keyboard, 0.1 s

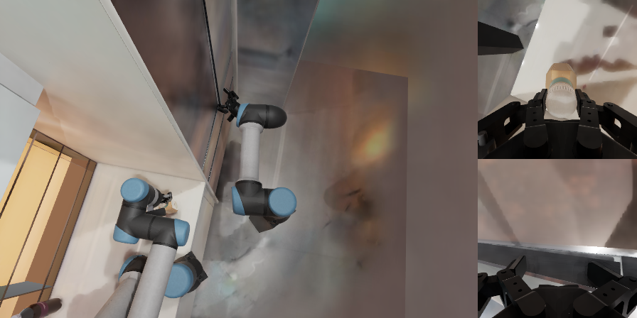R -106 1338 793, -72 -45 53, -48 -23 -85, 85. L -320 1084 144, 0 100 0, -97 0 -25, 37. Camera 2083, 0 96 29, 100 0 0

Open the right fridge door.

R> d6 f1 s1 L> x37
